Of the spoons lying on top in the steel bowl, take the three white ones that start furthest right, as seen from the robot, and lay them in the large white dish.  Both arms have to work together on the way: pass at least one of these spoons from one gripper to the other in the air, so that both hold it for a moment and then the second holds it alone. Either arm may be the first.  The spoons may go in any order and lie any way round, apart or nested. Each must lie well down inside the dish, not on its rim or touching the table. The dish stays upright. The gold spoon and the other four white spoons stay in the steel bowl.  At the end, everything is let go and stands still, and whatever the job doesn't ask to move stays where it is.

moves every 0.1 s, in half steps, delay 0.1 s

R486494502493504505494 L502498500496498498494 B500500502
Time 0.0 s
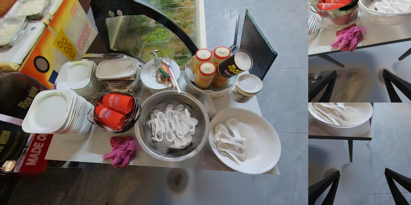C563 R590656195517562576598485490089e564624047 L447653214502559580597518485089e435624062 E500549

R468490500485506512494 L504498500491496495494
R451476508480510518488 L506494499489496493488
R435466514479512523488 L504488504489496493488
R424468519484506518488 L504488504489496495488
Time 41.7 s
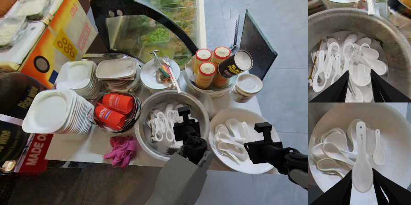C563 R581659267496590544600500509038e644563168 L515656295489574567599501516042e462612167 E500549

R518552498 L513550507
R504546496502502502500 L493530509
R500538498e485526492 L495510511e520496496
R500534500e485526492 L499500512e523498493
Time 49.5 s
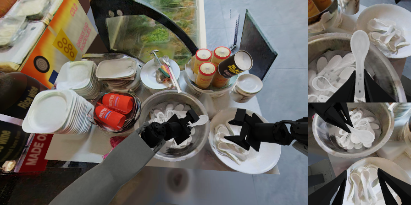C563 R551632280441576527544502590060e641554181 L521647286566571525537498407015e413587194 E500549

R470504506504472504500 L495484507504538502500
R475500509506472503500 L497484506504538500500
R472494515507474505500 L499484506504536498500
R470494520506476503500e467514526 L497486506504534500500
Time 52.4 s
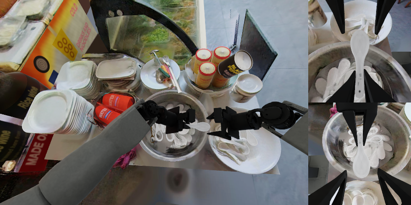C563 R536639283431571511514499599060e626562191 L519645286570571491487500401015e417577208 E500549

R482510504
R486508504
R490510501
R492510501
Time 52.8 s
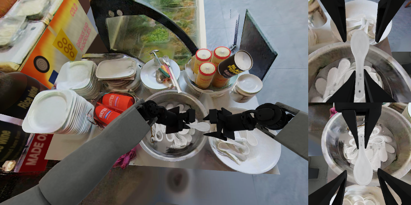C563 R534641283431571511514499599060e624563192 L519645286570571491487500401015e417577208 E500549

R490510503
R490508501
R490506501
R496502500500500500494
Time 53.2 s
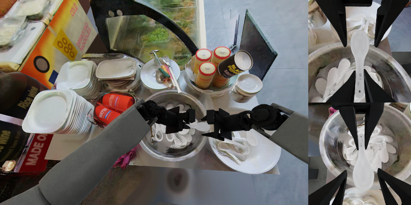C563 R532643283431571510514499599060e623564192 L519645286570571491487500401015e417577208 E500549

R500500502500500500494
R500498502500500500488
R500498502500500500488
R500498502502500500488
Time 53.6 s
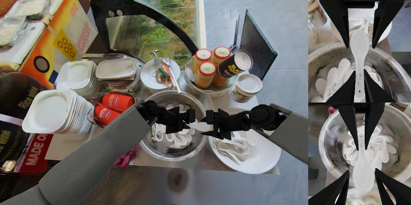C563 R532643284431571511514499599044e622564192 L519645286570571491487500401015e417577208 E500549

R500498502502500500488
R500498500500500500488
R500498500500500500488
R500498500500500500494
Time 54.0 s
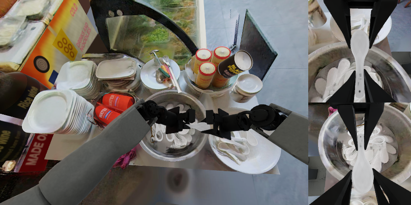C563 R532643284431571511514499599038e622564192 L519645286570571491487500401015e417577208 E500549

R500498500500500500494
R500498500500500500494
R500498500500500500504
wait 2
L500498500500500500525
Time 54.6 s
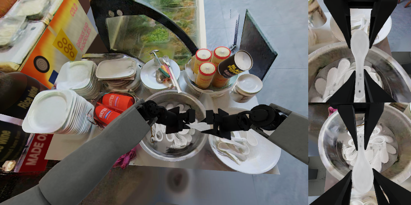C563 R532643284431571511514499599038e622564192 L519645286570571491487500401015e417577208 E500549

L500498500500500500525
L500498500500500500517
R498496502
R500496502
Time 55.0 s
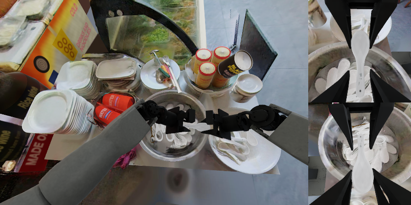C563 R532643284431572511514499599038e622564192 L519645286570571491487500401039e417577208 E500549

R500496502
R500496502
R500496502 L488484501
R498496502 L474472503
R524496497500504500500 L454464505
R548498494500508500500 L433464510
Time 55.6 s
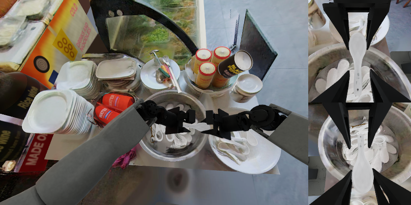C563 R532643284431572511514499599038e624564191 L517642284570570490485500401039e413575207 E500549

R559502491500512498500 L419470512
R563506489498516498500 L417478510
R551506492498516500500 L430484506
R537504490498524500500 L454490501
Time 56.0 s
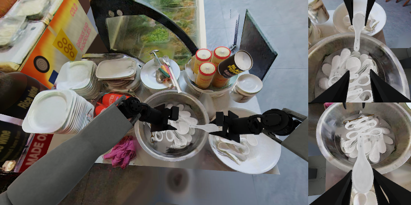C563 R543644282433572517523499597038e629564186 L502638287570571491487500401039e406572205 E500549

R533504492498534498500 L472492501
R532504482496538500500e532520444 L482494498
R540508481496538500500e531524440 L482494498
R548518478496540498500 L480494500
